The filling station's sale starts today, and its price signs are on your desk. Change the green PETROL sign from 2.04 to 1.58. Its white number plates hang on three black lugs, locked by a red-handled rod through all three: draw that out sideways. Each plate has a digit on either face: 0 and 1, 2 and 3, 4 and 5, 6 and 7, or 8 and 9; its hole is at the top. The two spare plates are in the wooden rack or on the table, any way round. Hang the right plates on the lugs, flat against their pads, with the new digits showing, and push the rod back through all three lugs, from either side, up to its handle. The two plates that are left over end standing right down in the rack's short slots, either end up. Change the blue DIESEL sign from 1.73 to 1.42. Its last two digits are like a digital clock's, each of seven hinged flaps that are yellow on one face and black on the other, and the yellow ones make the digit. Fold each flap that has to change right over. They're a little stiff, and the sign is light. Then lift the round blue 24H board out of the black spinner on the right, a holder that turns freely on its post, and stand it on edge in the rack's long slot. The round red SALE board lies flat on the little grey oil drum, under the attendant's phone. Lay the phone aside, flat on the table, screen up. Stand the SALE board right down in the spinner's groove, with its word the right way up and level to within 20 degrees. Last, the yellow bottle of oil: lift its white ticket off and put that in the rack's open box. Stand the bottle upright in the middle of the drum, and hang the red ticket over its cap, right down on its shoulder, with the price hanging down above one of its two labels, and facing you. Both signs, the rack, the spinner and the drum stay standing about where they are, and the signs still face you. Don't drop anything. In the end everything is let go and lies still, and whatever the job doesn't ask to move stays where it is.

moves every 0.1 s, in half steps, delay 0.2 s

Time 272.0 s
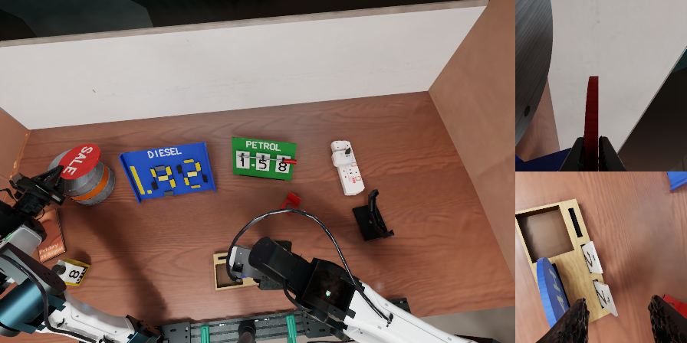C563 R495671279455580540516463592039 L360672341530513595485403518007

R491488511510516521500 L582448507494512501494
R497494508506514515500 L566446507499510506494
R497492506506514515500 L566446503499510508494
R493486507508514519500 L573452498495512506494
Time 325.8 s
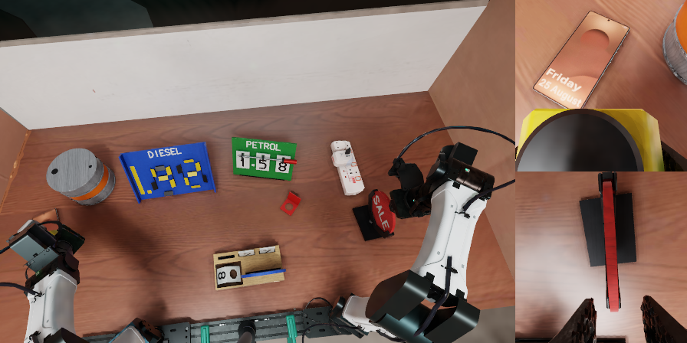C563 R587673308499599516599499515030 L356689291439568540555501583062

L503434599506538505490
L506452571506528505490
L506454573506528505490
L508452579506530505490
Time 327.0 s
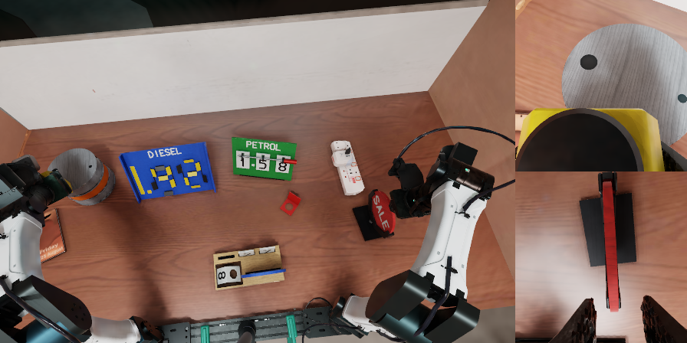C563 R587673308499599516599499515030 L351673328462568562585500552062

L504464577508524503490
L507468567508524503490
L510468555508520503490
L513476548510516505490
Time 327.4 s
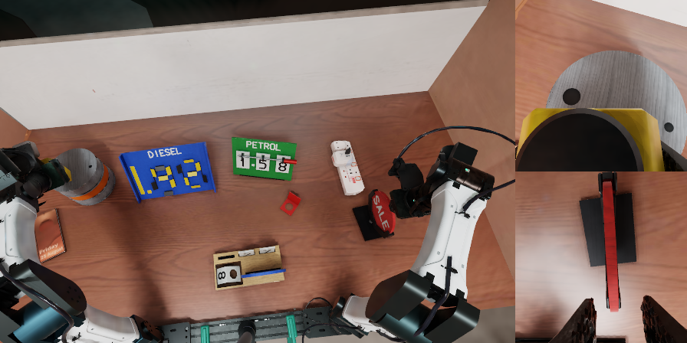C563 R587673308499599516599499515030 L349671337467568566590500544062

L514480542510514505490
L512486538510512505490
L510484537510512505490
L508480537510512505490
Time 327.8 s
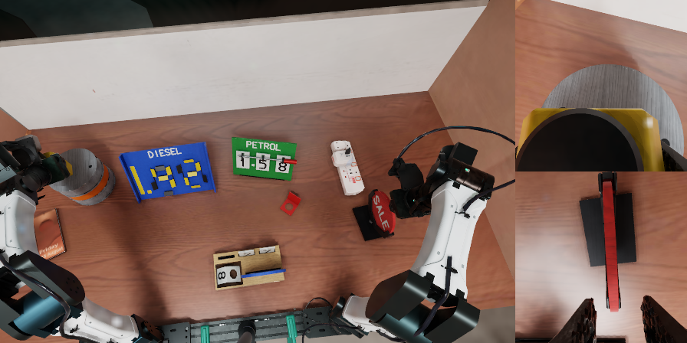C563 R587673308499599516599499515030 L349672341471568568592500540062

L510478537512510505490
L510478537512510505490
L513476532510510503490
L513476526508508503490
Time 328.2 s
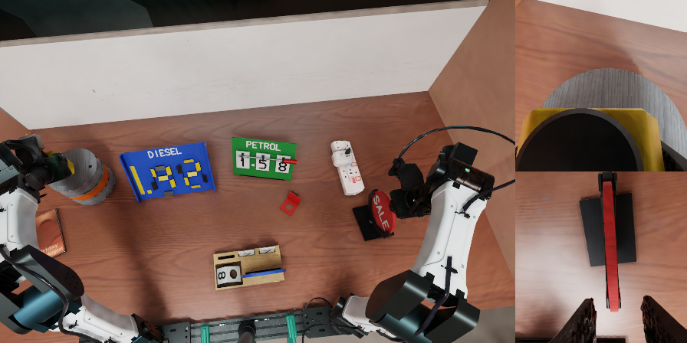C563 R587673308499599516599499515030 L348674344471567569593501538062

L514472524510508503490
L514470522510508503490
L514470522510508503490
L514470522510506503490
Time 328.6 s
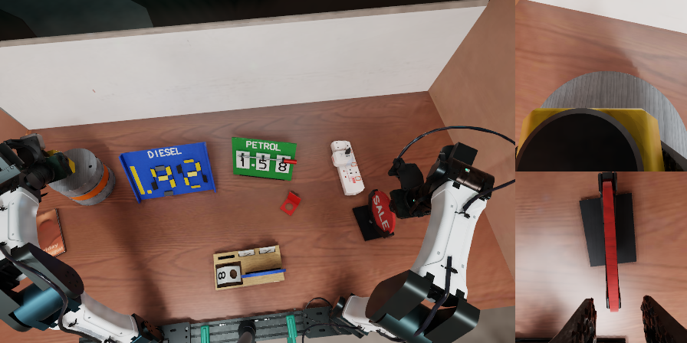C563 R587673308499599516599499515030 L348674345472567569593500537062

L512474519508506503490
L509480513506504503490
L504488504
L500494500
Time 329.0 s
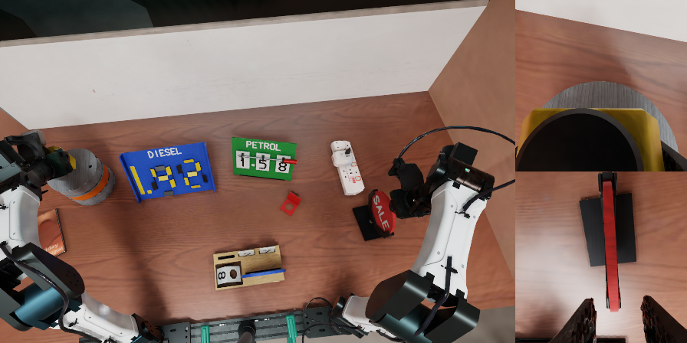C563 R587673308499599516599499515030 L349672347474564572594500534062

L498494498
L498496498
L500496498
L500496498
L498496498
L498496498
L500496498
L500496498
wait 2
L500508500498500500490
L500516500
L500524502496500500490
L502530500494500497490
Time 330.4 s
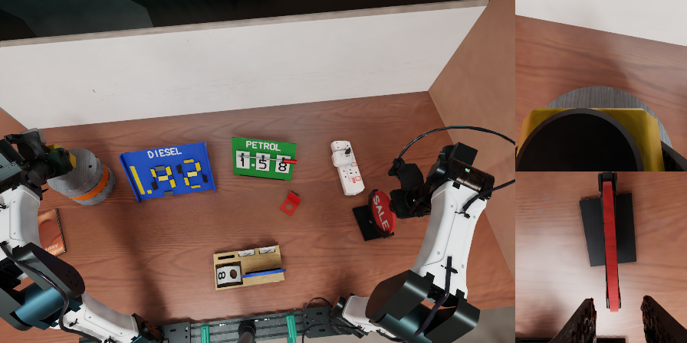C563 R587673308499599516599499515030 L349671348474563573594500534062

L502538498492500497490
L502544500492498497490
L502550498492498497490
L504556496490498495490
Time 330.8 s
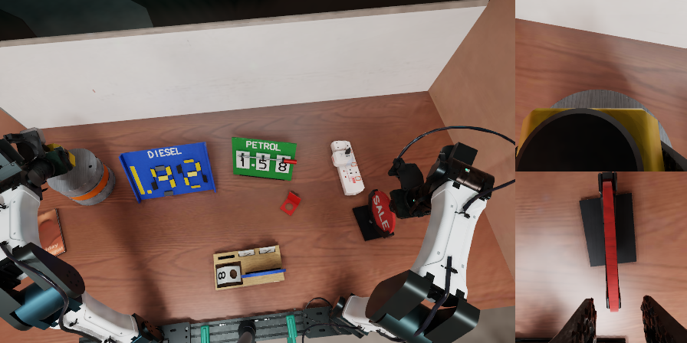C563 R587673308499599516599499515030 L349671348473562574594501534062

L505562494489498493490
L505558492489498493490
L503556494488498495490
L503556494488498495490
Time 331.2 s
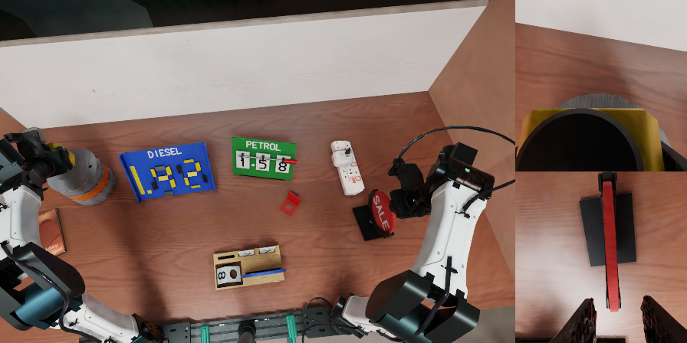C563 R587673308499599516599499515030 L349670349473561574594501533062

L503556494489498493490
L505556494488498495490
L503552494490498495490
L502538496492498495490
L498518498
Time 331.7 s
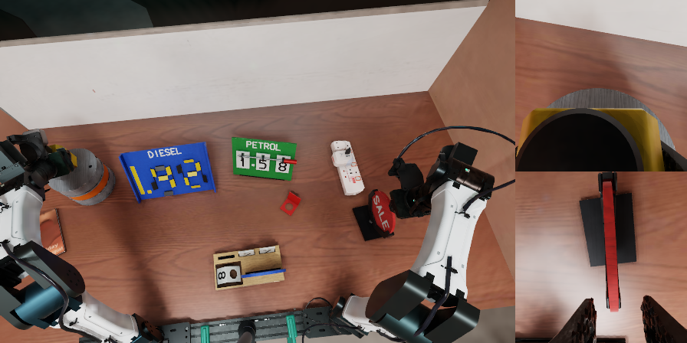C563 R587673308499599516599499515030 L349674349474563573594501534062

hold
hold
L498496498
hold
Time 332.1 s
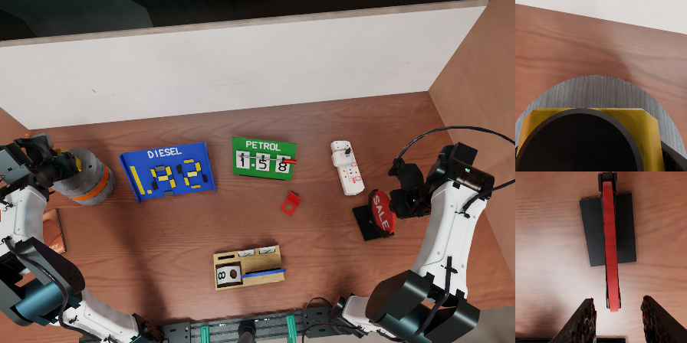C563 R587673308499599516599499515030 L350678348474565571594500534062

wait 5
L500496500
R470498497496508498500 L498484496502500502525
R440496494491518493500 L497472490504498502525
R441496490489520493500 L499470492504498502515
R440504498491530487500 L504464484
R445512510494538481500 L505460476
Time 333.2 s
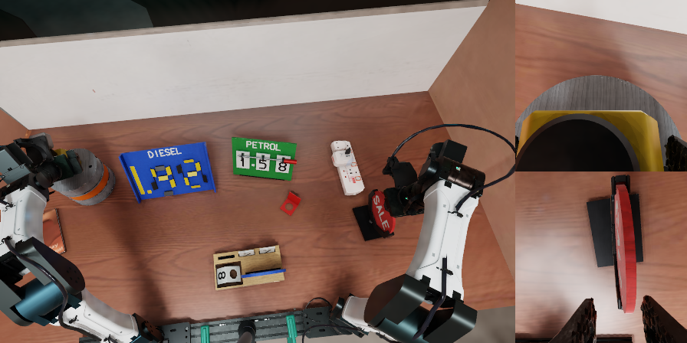C563 R581672308500599515599498513030 L350678348474565571594500534085

R434522519498544478514 L509462469
R435526523505550474514 L512470463500500500500
R461520510504542480507 L510488467
R465524508508542481510 L508492463
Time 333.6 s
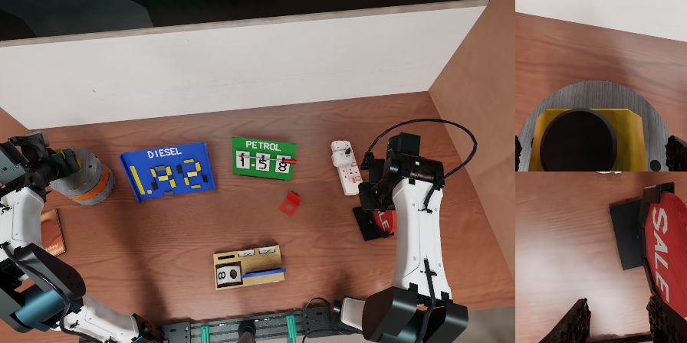C563 R569674311509599512600491502040 L351672347473563572594501534085

R462532514510542479510 L509494457
R458532514510536481505 L508490459496500498500
R456532513514538481510 L505488470
R452536517520538480510 L504494480
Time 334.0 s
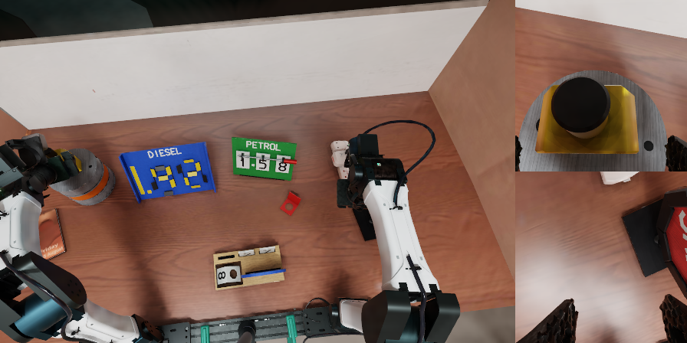C563 R560678315519597514598483485053 L352670342473564572594501535085

R454536513518534482505 L502502484
R453538511520536484511 L502504484
R450542515524536486510 L502504484
R450542513524532486505 L502504486
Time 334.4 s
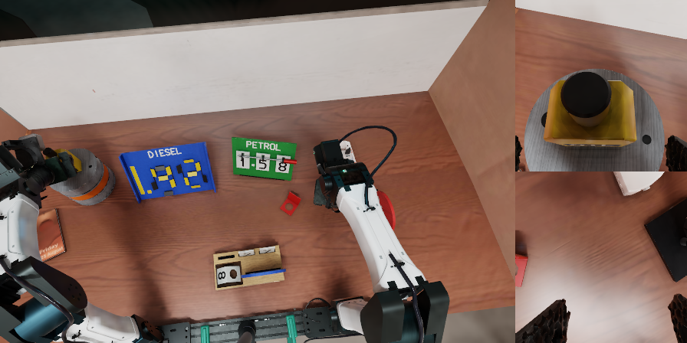C563 R550682318527594522594480471066 L353669341473564572594501535085

R451546509525532489505 L503502488
R449546509529532491505 L505500494
R449546507529530493500 L504498498
R451546507527528495500
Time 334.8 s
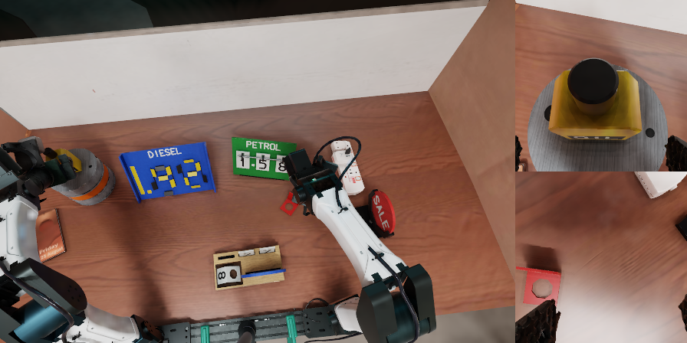C563 R539688321532590531589483458077 L352669340473565571594501535085

R457544507527526495500
R463542506523522496500
R472536503519520496500
R482530502517516494500
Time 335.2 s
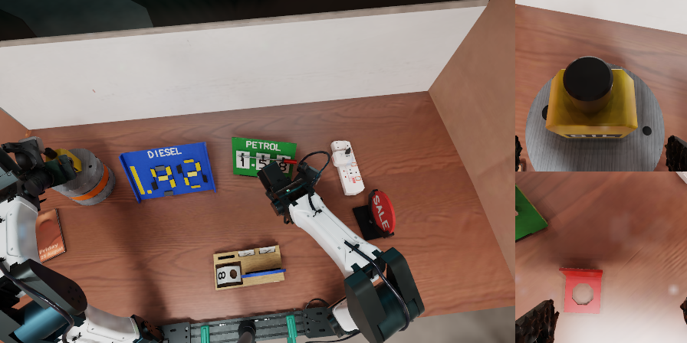C563 R528694324533585540585492448078 L353669340474565571594501534085

R491530505515512494500
R501530508511510493500
R507528507507508493500
R506526505505506490500
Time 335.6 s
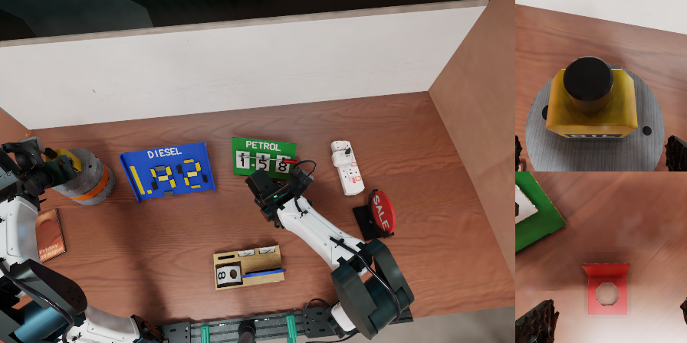C563 R523697325534582545582498442078 L353669340474565571594501534085

R506526505505504490500
R506528505505504492500
R506528503505504492500
R508524499503502490500
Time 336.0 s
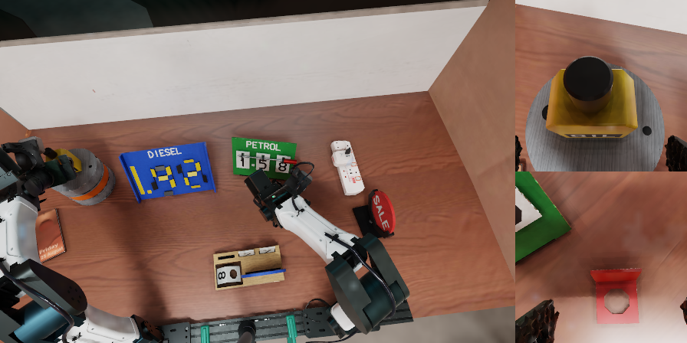C563 R522700327534581547580501440078 L353669340474565571594501534085

R510518497501502490500
R511516495501502490500
R510514497501502490500
R511514495501502490500
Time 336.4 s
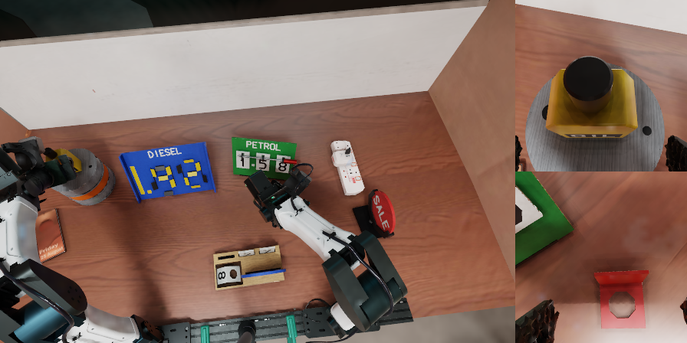C563 R522701328533581548580503440078 L353669340474565571594501534085

R511514495501502490500
R507510495501502492500
R502506498
hold
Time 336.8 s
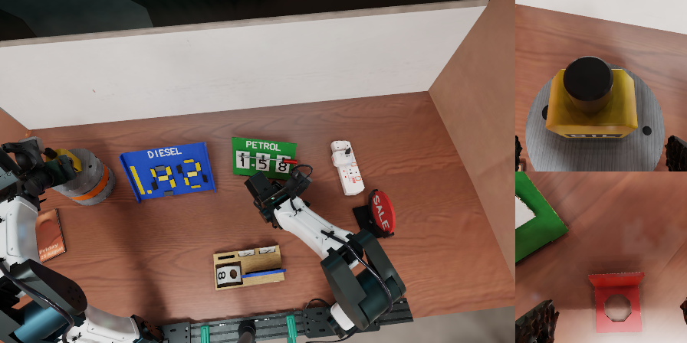C563 R523702328536580548580501440078 L353669340474565571594501534085

hold
hold
hold
hold
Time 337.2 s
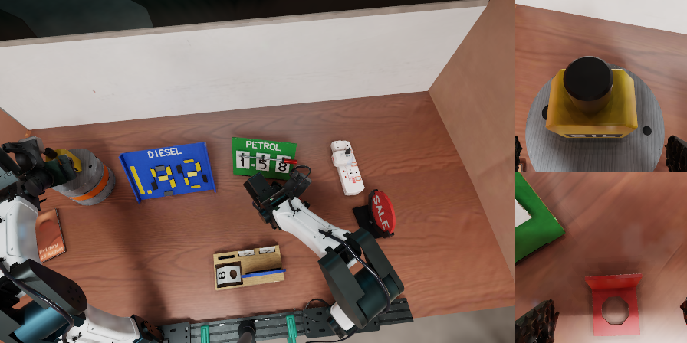C563 R523703328537579548579500439078 L353669340474565571594501534085

R507512507
R515522514498498498500
R521528514
R523526513494498495500
R521522512
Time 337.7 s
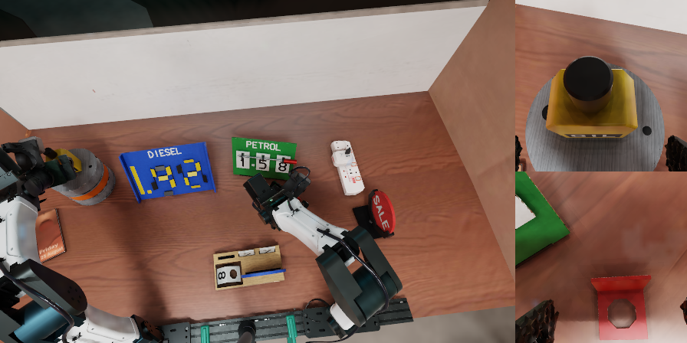C563 R523705329537579550580501439078 L353669340474565571594501534085

R517518512
R513514507
R513512507
R513514509
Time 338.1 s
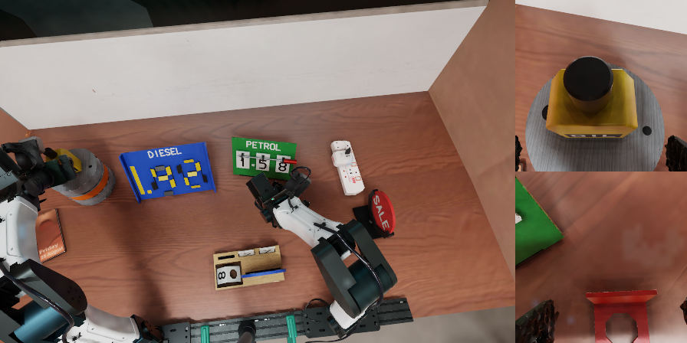C563 R524708331538578550580500440078 L353669340474565571594501534085

R515516510498500502500
R515514508
R512510503
R508506503
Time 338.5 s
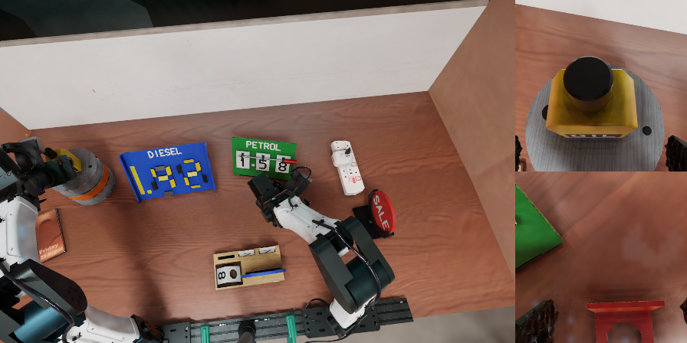C563 R525710332538578550580501439078 L353669340474565571594501534085

R508504501
R508504503
R508504503
R506502503
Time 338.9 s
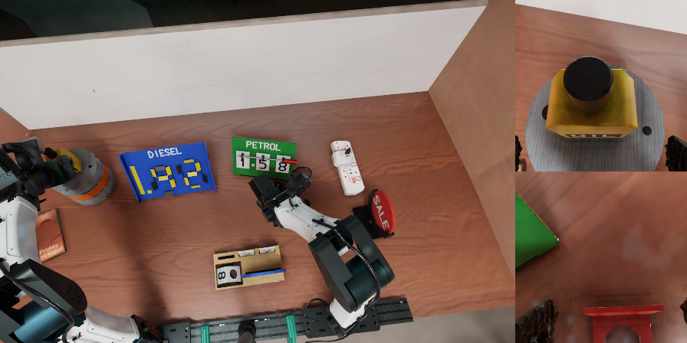C563 R525711332538578550579500439078 L353669340474565571594501534085

R502502500
hold
hold
R500500500500500500460
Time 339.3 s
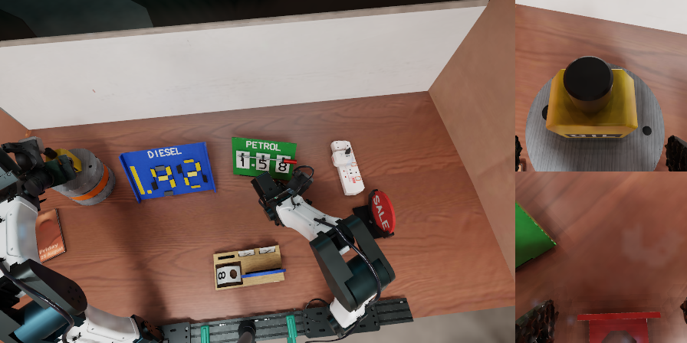C563 R526711332537579549580500440078 L353669340474565571594501534085

R500500500500500500460
R500500500500500500479
R500500500500500500492
R500498500500500500493
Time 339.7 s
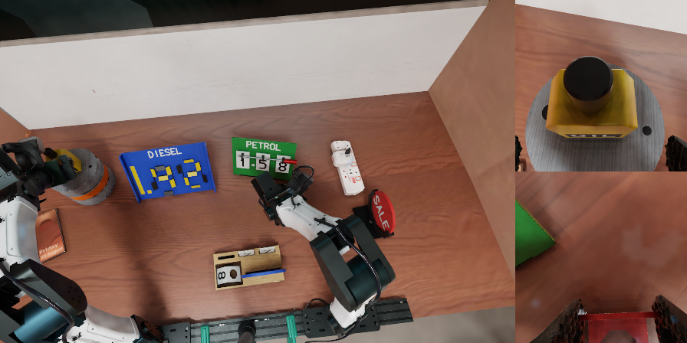C563 R526711332537579549580500440043 L353669340474565571594501534085

R500500500500500500493
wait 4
R498470504502500500490 L520492484496506496500
R495440508504498502490 L540482468495512489500
R491422511508498505490 L546470467497514492500
R480418514513490511490 L565464477501522490500
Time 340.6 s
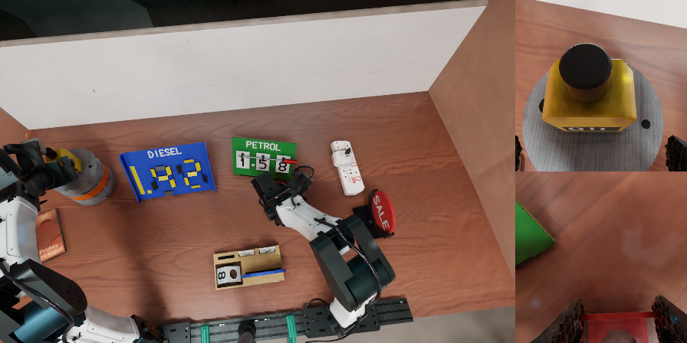C563 R527711331538580547580498440043 L354671338476568569594499534085

R473422511514480516490 L582478485498528484500
R474436499508474515490 L591494492496530479500
R473450491507468513490 L599496497498532478500
R471464485505464513490 L607490499501534476500
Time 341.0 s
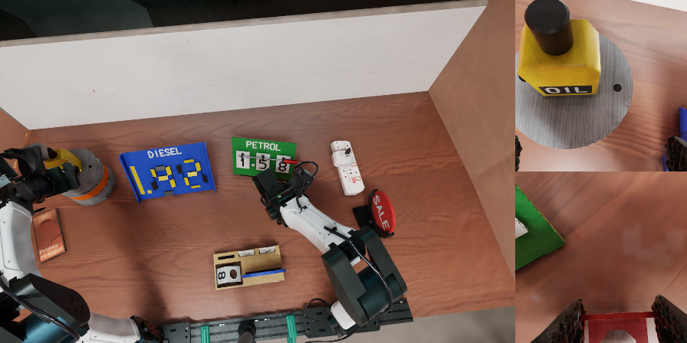C563 R525703331533580550583501444043 L363669331487574566596492528085

R471468485503464510490 L605488499501532476500
R465466486505462511490 L607490497501532474500
R463464488507460511490 L607492495499532472500
R463466488507462509490 L603490495501530474500
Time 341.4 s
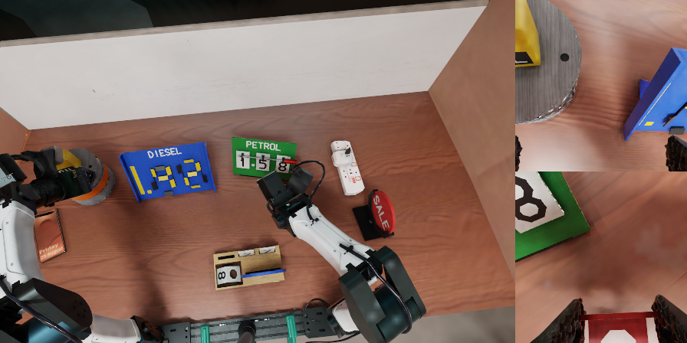C563 R522699329519580556591507458043 L375670328504578563596480518085

R463464486509460509490 L603484493501530472500
R461464486511458507490 L608482489501530470500
R463464486511460507490 L602482491501528470500
R461464486511460507490 L601478493501526468494
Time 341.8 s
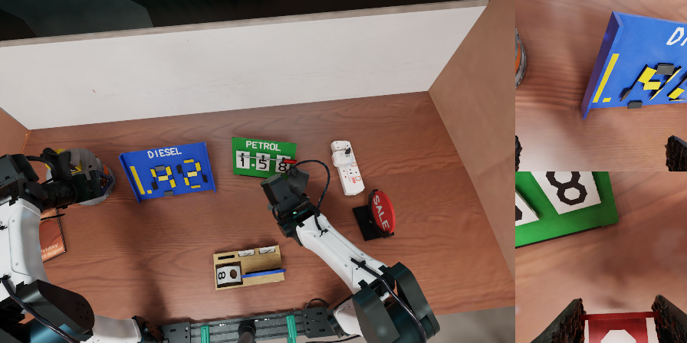C563 R518696328505579561596512475043 L389671325523579557594466509085

R459462486513458505490 L606476487500524464494
R462464484513460505490 L598474490502522466500
R462462484515460506490 L598468488502520466500
R462462482517460506490 L602466483500520464500
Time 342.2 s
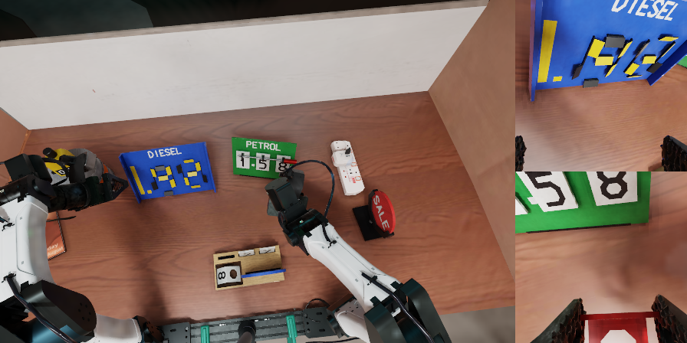C563 R513692326492576565599516494043 L402670322541577549587452503080

R464462482518462504490 L598468482498518464500
R462460482518460504490 L599466480496516461500
R460460482520460502490 L601466479494516459500
R462462482520462502490 L595466478494514461500
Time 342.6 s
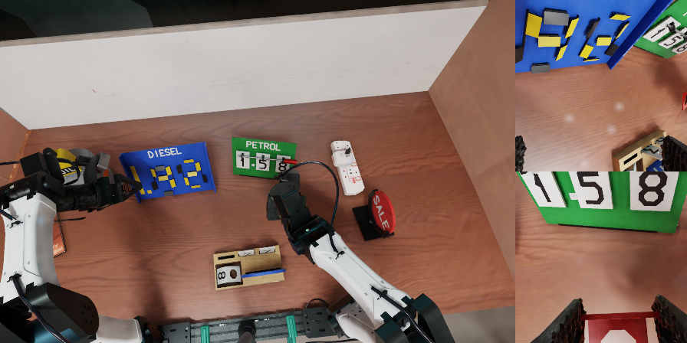C563 R509688325479570568598517512043 L415667319556571543579439498080

R464460480522462502490 L595464476492514461495
R464458478522460502490 L598462470488512459495
R466460476522462502490 L590466471490512461500
R464458476524462503490 L592464470486510458500
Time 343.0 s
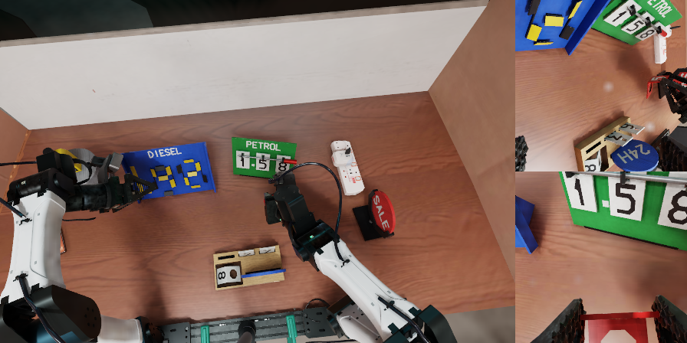C563 R506684323468563570594515529043 L427663316569563535568427498077

R465458474526462501490 L592462464482510458500
R466462476522466500490 L586464465482510460500
R467460474524464501490 L586462463480510460500
R467458472528464501490 L589460461478510457500
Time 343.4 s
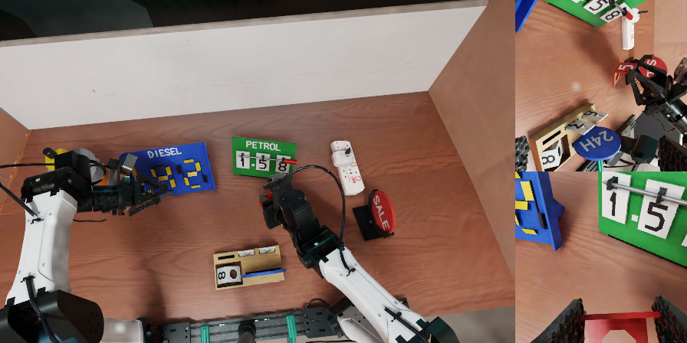C563 R502680321456555571588511546043 L439658312580553527555417500076

R469460472526466501490 L582464463478508461500
R469458471526466499490 L581460458476508461500
R469458471528466499490 L583458455474510461500
R471460471528468501490 L577460456476510463500
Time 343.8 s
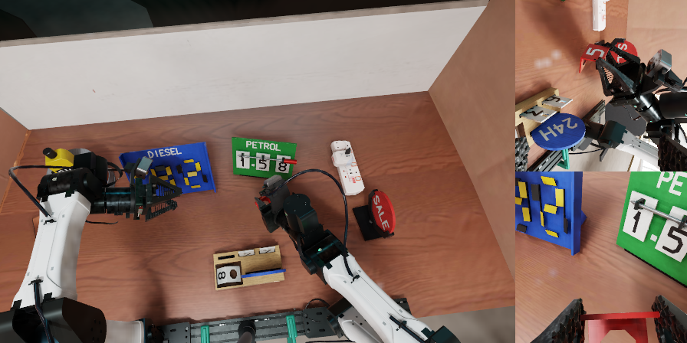C563 R499676319447547570581504559043 L451653307588543519542410506076

R471458467530466499490 L574462452472510465500
R470458465532464499490 L572460443467510466500
R471460467530468499490 L561466452473510471500
R472460463532468499490 L540476466478506478500
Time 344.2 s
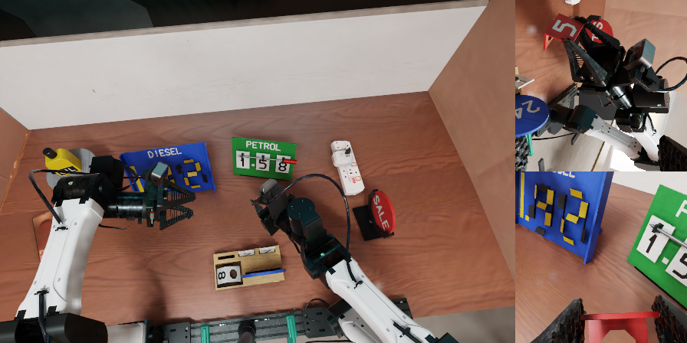C563 R495671316438538568572495569043 L462648300594532510531406515076

R472458459536466498490 L522488482486502484500
R470452457543462497490 L515496490489502489500
R471450455547462497490 L513496489491504489500
R471452451547462495490 L513496489493504489500
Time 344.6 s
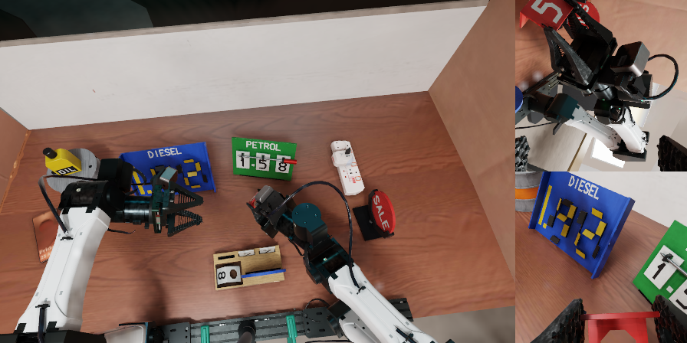C563 R493667313429528565562482576043 L466645297596527507525406522076

R471456449547462495490 L513498491497504492500
R473456449549464495490 L511500491497504494500
R476458447551464495490 L507500495
R478460445551466495490 L502498498
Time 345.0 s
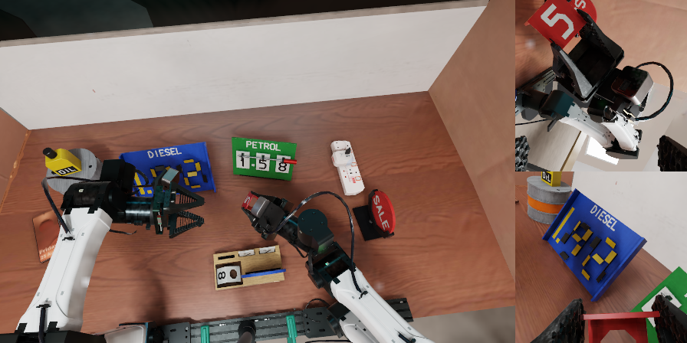C563 R489660309420515558550462578043 L468645296597524505522406524076

R478460445551468495490
R478466447551468495490
R477472449549470495490
R479476451549470495490
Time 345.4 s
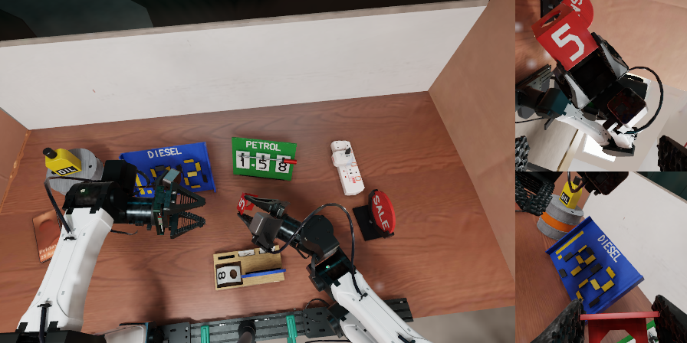C563 R487654304413502549539442571043 L468644295597523504521405524076

R479480451549472495490
R479482453549472495490
R481484456547474495490
R484492464533480493490
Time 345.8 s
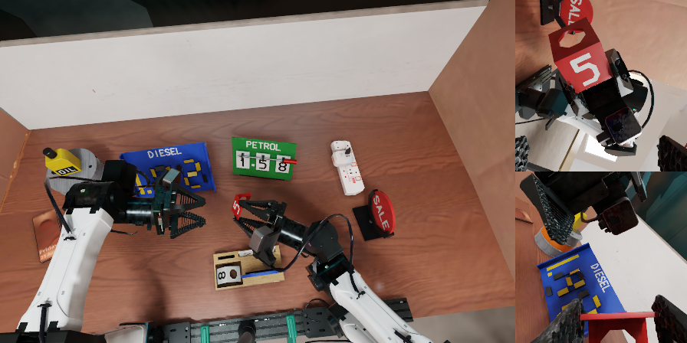C563 R484649299408491538531423557043 L468644295597523504521405523076

R485494468533482495490
R483490472534482498490
R483492474532484497490
R482498478530484497490
